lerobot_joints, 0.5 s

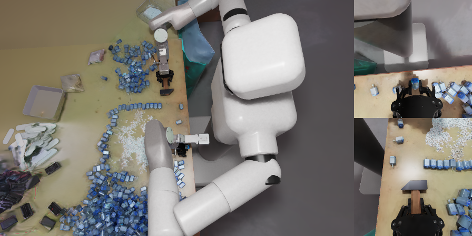R joints -11 70 -20 -104 12 1 60, 257 -266 17, -1 58 -82, 100 1 0, 24. L joints -94 26 123 -111 -9 -16 -63, 188 77 49, -39 0 -92, 5 100 -2, 19. Camera 239 270 1080, -2 -31 -95, -100 8 0
{"right_j1.pos": -10.6, "right_j2.pos": 70.1, "right_j3.pos": -19.6, "right_j4.pos": -104.0, "right_j5.pos": 11.9, "right_j6.pos": 1.1, "right_j7.pos": 59.5, "right_grip.pos": 35, "left_j1.pos": -94.4, "left_j2.pos": 26.1, "left_j3.pos": 123.4, "left_j4.pos": -111.1, "left_j5.pos": -8.7, "left_j6.pos": -16.3, "left_j7.pos": -62.6, "left_grip.pos": 26}

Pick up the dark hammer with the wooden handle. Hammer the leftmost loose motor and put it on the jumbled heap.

{"right_j1.pos": -9.9, "right_j2.pos": 70.7, "right_j3.pos": -20.6, "right_j4.pos": -104.1, "right_j5.pos": 12.1, "right_j6.pos": 1.0, "right_j7.pos": 59.3, "right_grip.pos": 12, "left_j1.pos": -89.3, "left_j2.pos": 38.3, "left_j3.pos": 125.7, "left_j4.pos": -101.3, "left_j5.pos": -30.9, "left_j6.pos": -19.4, "left_j7.pos": -59.0, "left_grip.pos": 6}
